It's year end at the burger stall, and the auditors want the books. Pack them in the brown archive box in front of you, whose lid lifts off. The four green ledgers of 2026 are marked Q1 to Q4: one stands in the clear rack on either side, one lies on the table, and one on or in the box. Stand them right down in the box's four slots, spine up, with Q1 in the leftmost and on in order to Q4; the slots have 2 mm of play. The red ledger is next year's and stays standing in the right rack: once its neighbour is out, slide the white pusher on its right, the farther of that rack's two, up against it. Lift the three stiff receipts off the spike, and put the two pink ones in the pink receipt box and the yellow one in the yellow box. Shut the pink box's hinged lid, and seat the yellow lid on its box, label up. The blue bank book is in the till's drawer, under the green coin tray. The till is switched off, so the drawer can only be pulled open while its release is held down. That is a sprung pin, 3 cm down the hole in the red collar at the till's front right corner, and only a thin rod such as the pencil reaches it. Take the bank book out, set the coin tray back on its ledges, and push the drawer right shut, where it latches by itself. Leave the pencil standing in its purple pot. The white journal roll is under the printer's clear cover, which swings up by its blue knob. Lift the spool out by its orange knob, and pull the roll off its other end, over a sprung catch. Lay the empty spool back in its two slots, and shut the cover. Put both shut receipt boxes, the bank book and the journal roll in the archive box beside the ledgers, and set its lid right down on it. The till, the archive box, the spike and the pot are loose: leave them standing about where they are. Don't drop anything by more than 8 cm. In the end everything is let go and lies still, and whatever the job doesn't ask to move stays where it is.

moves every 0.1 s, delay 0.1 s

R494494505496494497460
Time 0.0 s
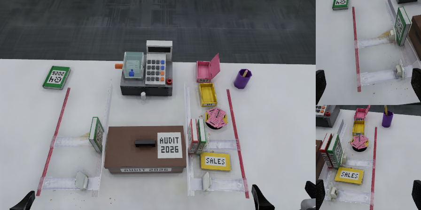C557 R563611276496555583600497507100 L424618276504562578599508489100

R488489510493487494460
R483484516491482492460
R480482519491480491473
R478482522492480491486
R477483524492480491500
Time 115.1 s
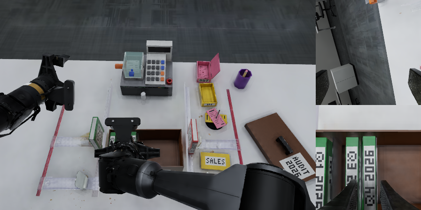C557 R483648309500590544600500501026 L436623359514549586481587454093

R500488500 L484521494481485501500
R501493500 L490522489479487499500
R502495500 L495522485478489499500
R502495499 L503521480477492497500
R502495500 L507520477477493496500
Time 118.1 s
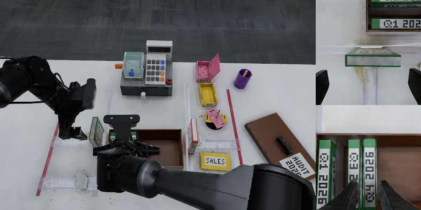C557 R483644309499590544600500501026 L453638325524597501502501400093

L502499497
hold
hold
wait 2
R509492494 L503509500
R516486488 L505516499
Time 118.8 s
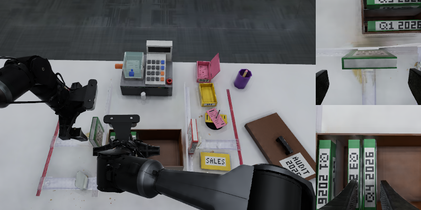C557 R483644309499590544600501501026 L454638325524597500500500400093

R519486487 L506518499
R519489486 L504517500
R516492487 L503513501
R514494487 L502511501
R512496489 L501510500
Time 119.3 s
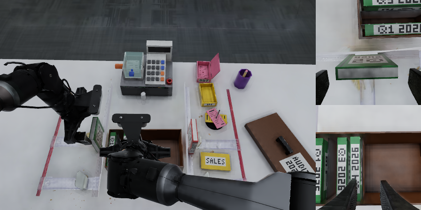C557 R489637306498590545600502499026 L456643324524597499499499400093

R510497491 L501509500
R509498492 L500508500
R508499493 L500507500
R505501494 L500508500
R504503495 L501509500
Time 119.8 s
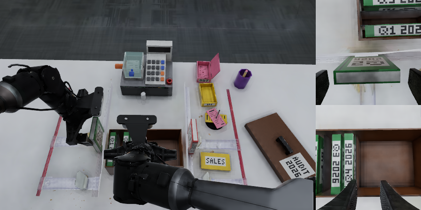C557 R492634304498590545600502499026 L456645324524597499499500400093

R503504496 L501509500
R502504496 L501509500
R502503497 L500507500
R502503497 L500506500
R502503497 L499505500
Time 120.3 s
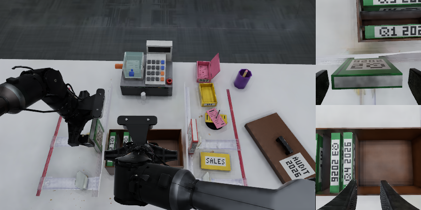C557 R492635303499590544600502500026 L457647324524597499499500400093

R501502498 L499504500
L499504500500500500472
L499504500500500500472
L499503500500500500484
L499503500500499500491
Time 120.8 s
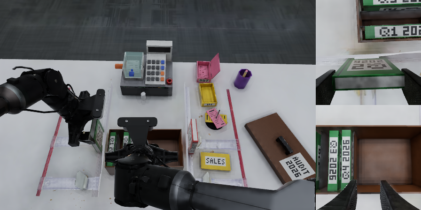C557 R493635303499590544600501500026 L457647324524597499499500400074

L499503500500499500491
L499503500500499500491
L500502500
L500502500
L500502500
L499502500
L500502500
L500502500
L500502500
L500502500
L500502500
L500502500
L499502500
L499502500
L500502500
L500502500
L500502500
L500502500
L500502500
L500502500
L499502500
L499486501504500500490
L499470501508500500490
L500455501512500500490
L500443503515500500490
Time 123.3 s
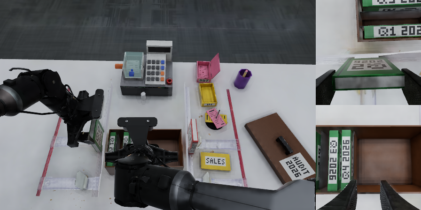C557 R493635303499590544600501500026 L457644324524597503499504400074

L500439503515500500490
L500438502515500500490
L500438501515500500490
L499438501515500500490
L498439500517501501490
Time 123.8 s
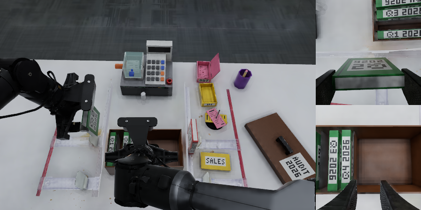C557 R493635303499590544600501500026 L457622324525594522499523403074

L497441500518501502490
L495458498519504506490
L492475497520507509490
L491489497520508511490
L490496498521509513490
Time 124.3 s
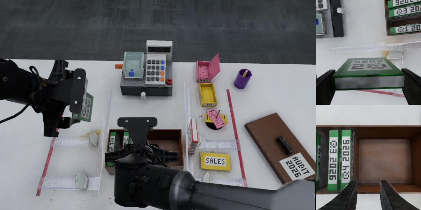C557 R493635303499590544600501500026 L456612323520590539491541409074

L490496498521510513490
L491495499522510513490
L491494500522510512490
L492493501523510512490
L492493501523510511490
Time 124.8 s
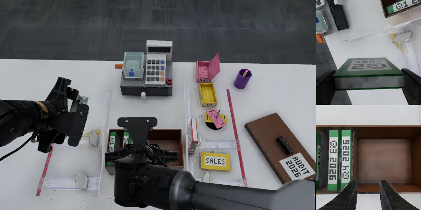C557 R493635303499590544600501500026 L452617320511582556468556424074

L493492501523510511490
L494491502521509510490
L495489502519508508490
L496488503517507507490
L497488502516507506490
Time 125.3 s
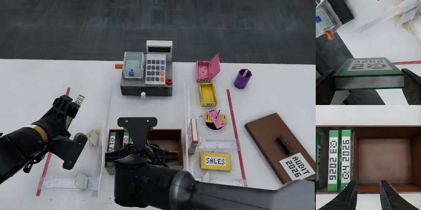C557 R493635303499590544600501500026 L448621318507570571448564443074

L498488502516507505490
L498488502516507505490
L499487503513505504490
L501485504510503501490
L502483504507501499490
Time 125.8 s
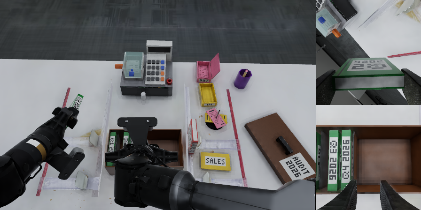C557 R493635303499590544600501500026 L446623318507560580437565457074

L502483504506500498490
L502483504505500498490
L501484504505500498490
L500486503504500499490
L500489503503500499490
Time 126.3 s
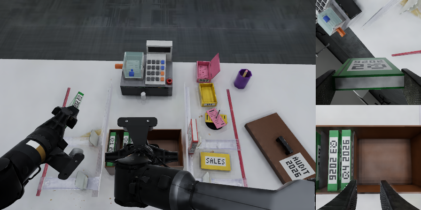C557 R493635303499590544600501500026 L447621318509557581437567460074

L500493502
L499497502
hold
hold
hold
